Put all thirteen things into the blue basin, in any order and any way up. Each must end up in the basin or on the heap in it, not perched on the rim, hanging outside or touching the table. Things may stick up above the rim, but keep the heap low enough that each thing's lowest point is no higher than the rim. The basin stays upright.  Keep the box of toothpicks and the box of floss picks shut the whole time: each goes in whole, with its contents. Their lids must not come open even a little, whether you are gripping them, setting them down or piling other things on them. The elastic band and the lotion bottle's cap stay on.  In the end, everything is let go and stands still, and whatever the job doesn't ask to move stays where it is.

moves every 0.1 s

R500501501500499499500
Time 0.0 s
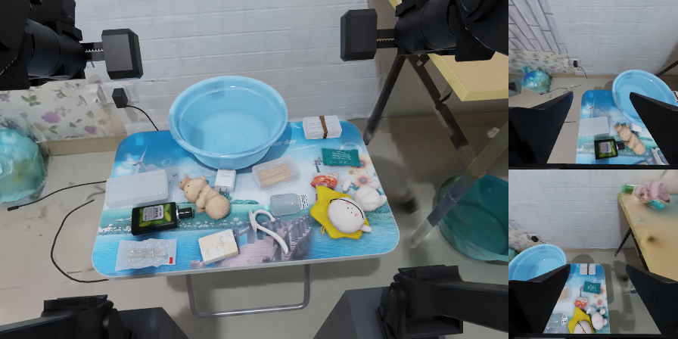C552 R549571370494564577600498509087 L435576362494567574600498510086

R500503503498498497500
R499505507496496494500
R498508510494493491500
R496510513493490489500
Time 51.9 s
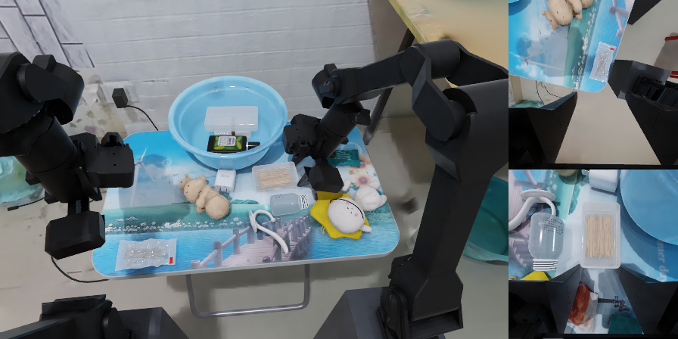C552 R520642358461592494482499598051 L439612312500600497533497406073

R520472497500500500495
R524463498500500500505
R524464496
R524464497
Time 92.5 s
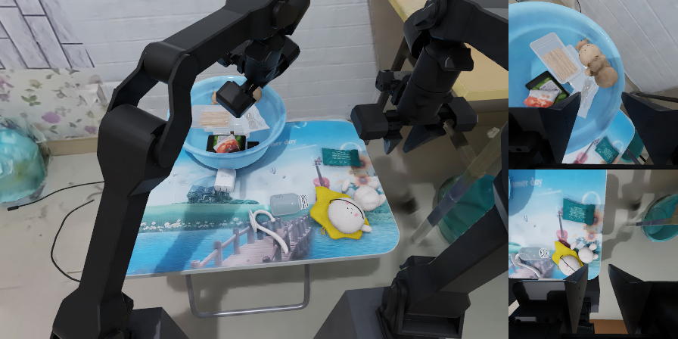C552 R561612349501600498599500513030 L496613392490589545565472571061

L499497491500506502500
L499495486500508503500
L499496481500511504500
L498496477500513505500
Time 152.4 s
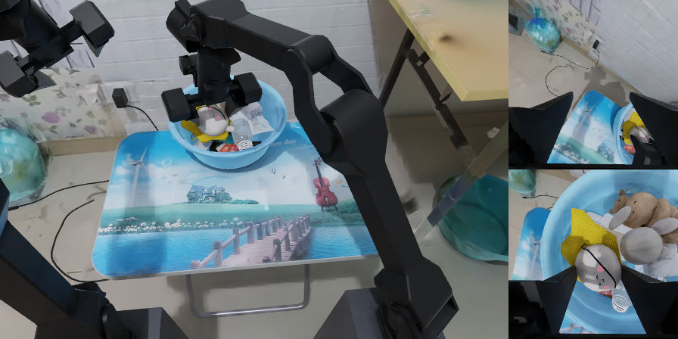C552 R474621378486598516590506543070 L415588378487583554577474558086

R500499500500500500515
hold
R500485499503500503500
R501470500506500505500
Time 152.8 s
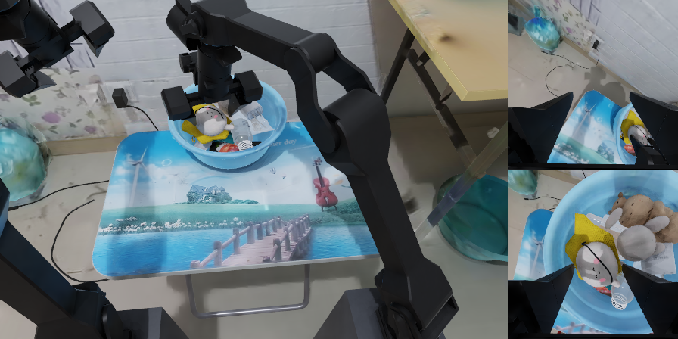C552 R474620378485597517590506543074 L415588378487583554577474558086

R510467501506502503512
R520472502504505499512
R516486502501504498505
R506494502
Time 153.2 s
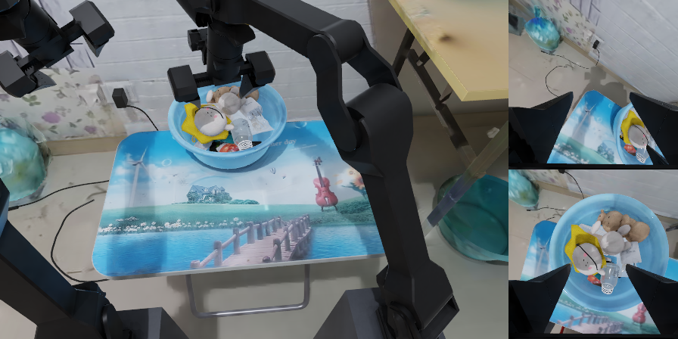C552 R479609379485596524592505539086 L415588378487583554577474558086

R500499501
hold
hold
hold
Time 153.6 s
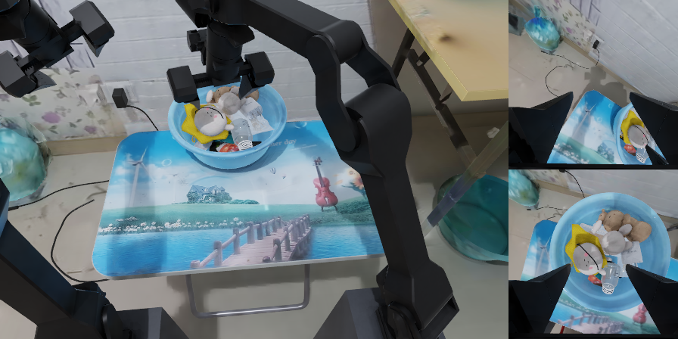C552 R479609379485596524592505539086 L415588378487583554577474558086

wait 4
R509495505502501501500
R534484516505505502500
R567472527509509502500
R594462530512512502500
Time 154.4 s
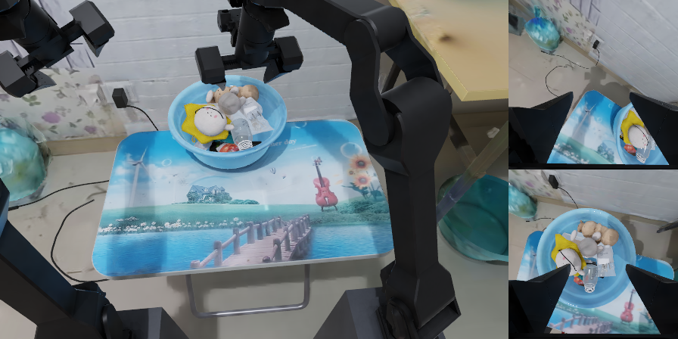C552 R497601387484593533595505532086 L415588378487583554577474558086

R610459522514514501500
R614462509515516500500
R604467497514515498500
R581477489511512497500
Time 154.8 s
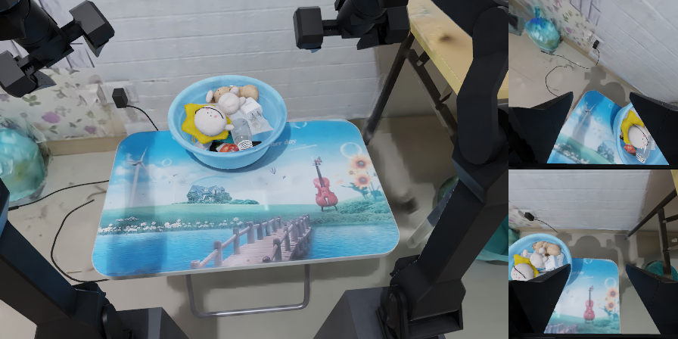C552 R539586391493584553599500512086 L415588378487583554577474558086

R549486490507507497500
R519496495503502499500
R503500499
hold
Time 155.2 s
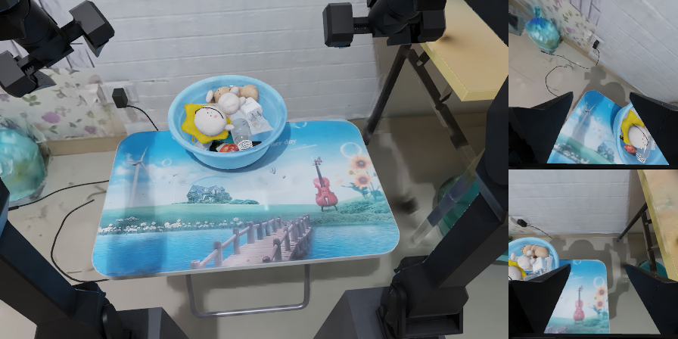C552 R548583389496582557600499509086 L415588378487583554577474558086

hold
hold
hold
hold
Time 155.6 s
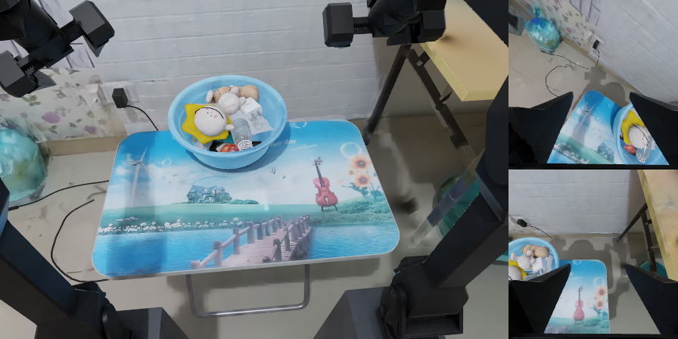C552 R548583389496582557600499509086 L415588378487583554577474558086

hold
hold
hold
hold
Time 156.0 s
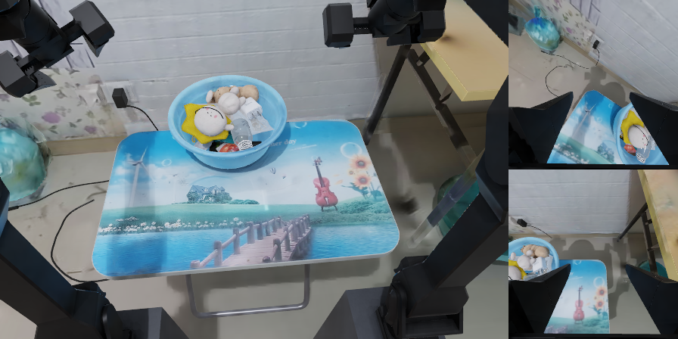C552 R548583389496582557600499509086 L415588378487583554577474558086

hold
hold
hold
hold
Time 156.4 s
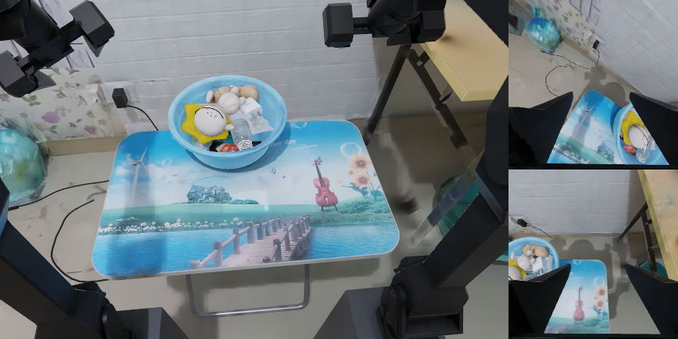C552 R547583389496582557600499509086 L415588378487583554577474558086

done
